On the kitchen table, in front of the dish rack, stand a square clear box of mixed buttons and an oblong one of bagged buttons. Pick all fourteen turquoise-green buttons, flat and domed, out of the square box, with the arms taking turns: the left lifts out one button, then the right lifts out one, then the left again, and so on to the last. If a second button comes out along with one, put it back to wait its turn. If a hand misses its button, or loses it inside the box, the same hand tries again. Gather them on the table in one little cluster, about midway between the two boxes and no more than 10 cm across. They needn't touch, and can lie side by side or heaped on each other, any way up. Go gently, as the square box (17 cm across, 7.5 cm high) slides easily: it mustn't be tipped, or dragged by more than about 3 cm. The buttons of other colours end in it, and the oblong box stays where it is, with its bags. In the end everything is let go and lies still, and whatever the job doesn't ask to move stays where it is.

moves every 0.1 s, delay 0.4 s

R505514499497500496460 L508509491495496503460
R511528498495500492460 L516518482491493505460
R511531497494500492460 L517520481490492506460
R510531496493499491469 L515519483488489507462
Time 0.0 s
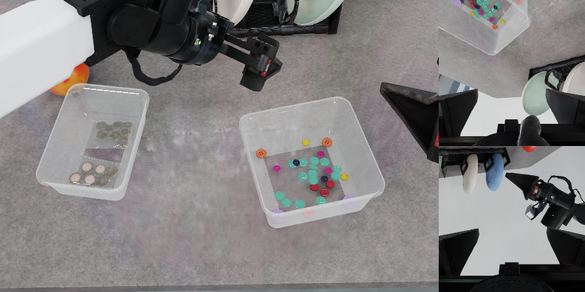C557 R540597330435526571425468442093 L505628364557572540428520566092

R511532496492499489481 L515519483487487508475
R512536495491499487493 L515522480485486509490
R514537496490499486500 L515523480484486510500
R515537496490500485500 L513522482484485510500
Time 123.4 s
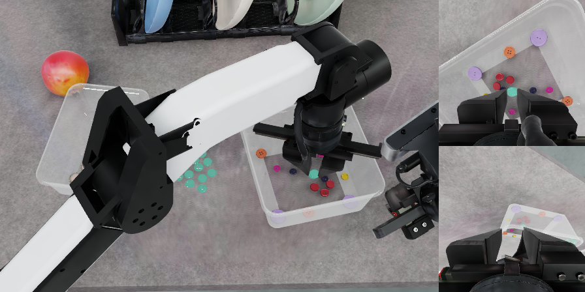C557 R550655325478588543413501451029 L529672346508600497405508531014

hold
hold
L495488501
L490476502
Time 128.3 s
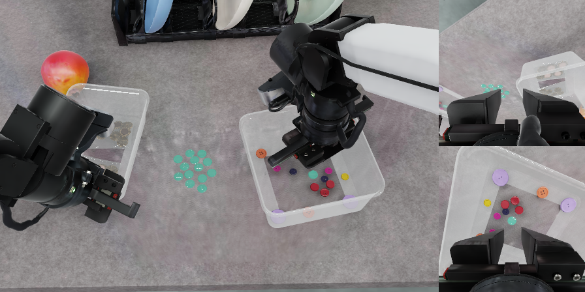C557 R528671349501600504417503445023 L458656331522591535413502549029

R502510499 L497498494503502499500
R502507499 L499498497
R502504498
R502503498
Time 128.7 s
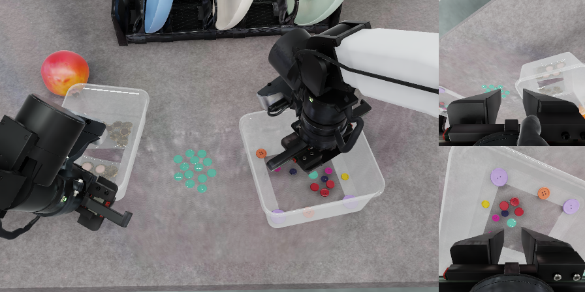C557 R528674349501600504417503445023 L456655329523590537414501551029

R502503498
R502503498
R503503498
R502502498
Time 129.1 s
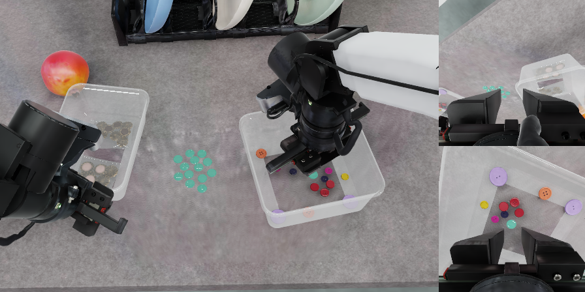C557 R528675349501600504417503445023 L456655328523590538415500552029

R502501498
hold
hold
hold
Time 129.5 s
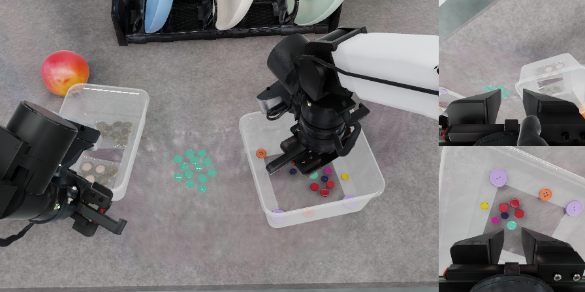C557 R528676349502600504416504445023 L456655328524589539415500552029

hold
R500504500
R499507501
R499508501
R499508502
R499506502
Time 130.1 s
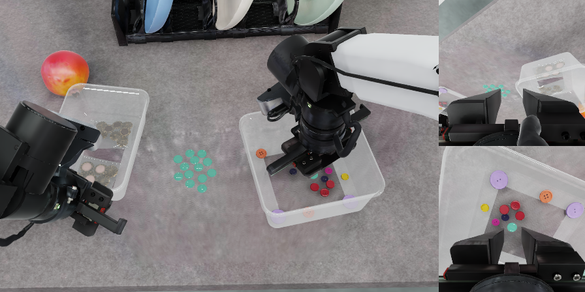C557 R528676349503600503416504445023 L456655328524589539415500553029

R499504502
R499501501500500501485
R499501502500500501485
R500501501500500500493
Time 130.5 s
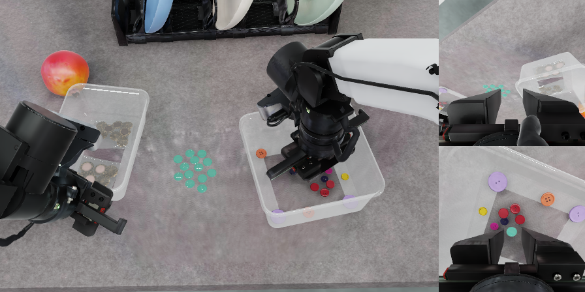C557 R528679349503600503416504445023 L456655328524589539415500553029

R500501501500500500495
R500501501500500500495
R500501501500500500495
R500489501
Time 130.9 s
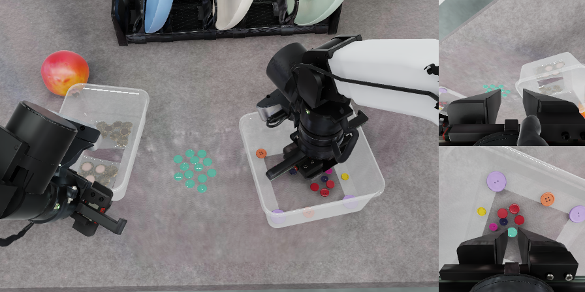C557 R528679349503600502416504445014 L456655328524589539415500553029

R500477501
R495458500
R491446499
R488451497
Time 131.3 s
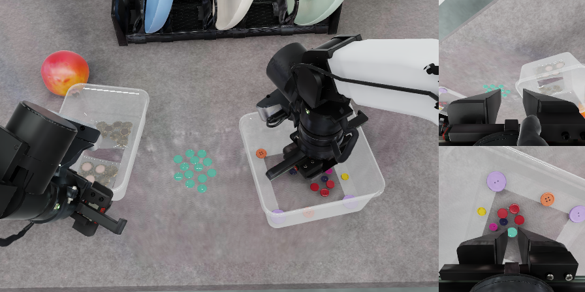C557 R528679349503600502416504445014 L456655328524589539415500553029

R487460495
R493478495
R498491495
R501498496
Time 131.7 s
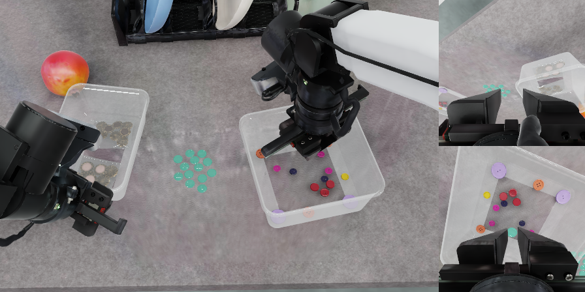C557 R525665350502600504416504445014 L456655328524589539415500553029

R500498498
R500498499
R499497499
R499497499
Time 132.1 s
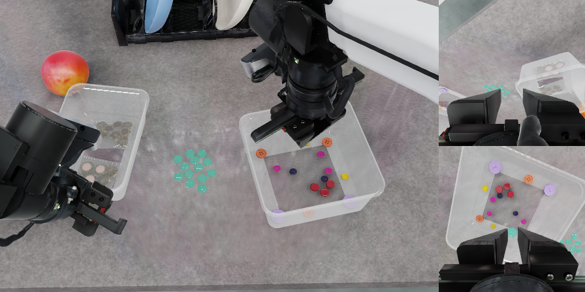C557 R523657350503600503416504445014 L456655328524589539415500553029

R499498499
hold
hold
hold
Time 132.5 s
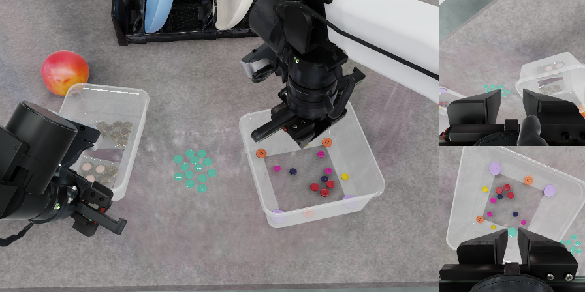C557 R523657350503600502416504445014 L456655328524589539415500553029

R485499501
R470499501500498500490
R470501501
R471502500499498500490
R468501501499498500490
R464501500499497500490
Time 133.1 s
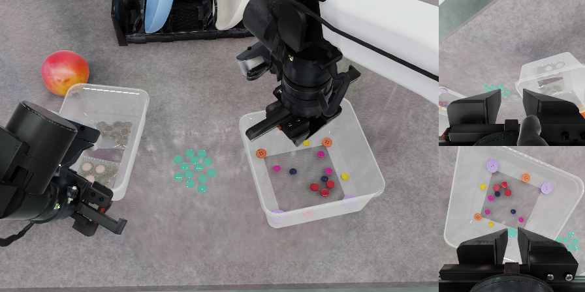C557 R521656350503600503416504446014 L456655328524589539415500553029

R465502500499496499490
R465502500499496499490
R466503500499497499490
R467506500499497499490
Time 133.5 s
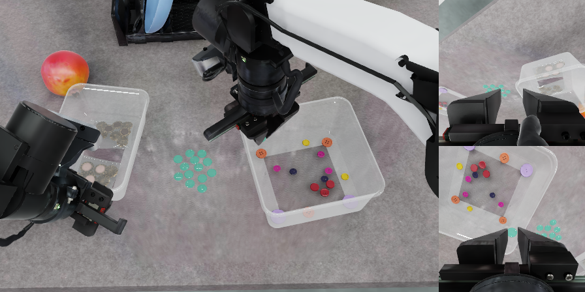C557 R506656351502600503419504441014 L456655328524589539415500553029

R467510500499497499490
R468512500499497499490
R472520500499497499490
R476528500499497499490
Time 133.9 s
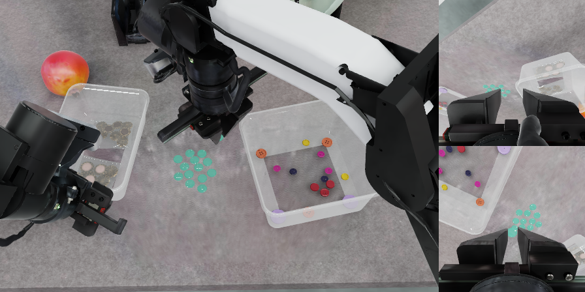C557 R493656351502600504422504438014 L456655328524589539415500553029

R479530500499497499490
R486534501
R491538501
R494536502
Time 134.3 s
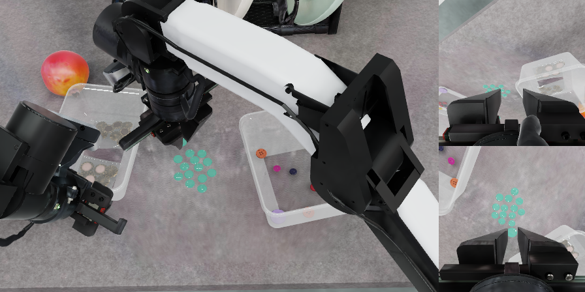C557 R479661352502600504425504434014 L456655328524589539415500553029

R496527501
R498518501
R499511501500499500514
R499508500
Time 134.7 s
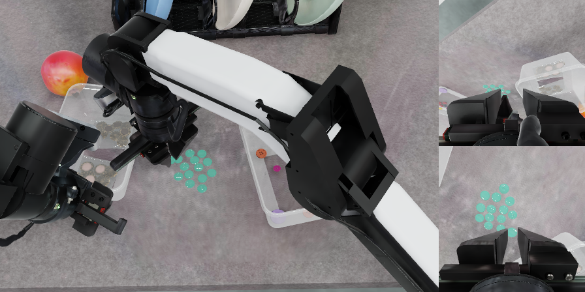C557 R475672352503600503427504432014 L456655328524589539415500553029

R501497499
R501486499499500499493
R503465499499500499515
R505451498499500499518
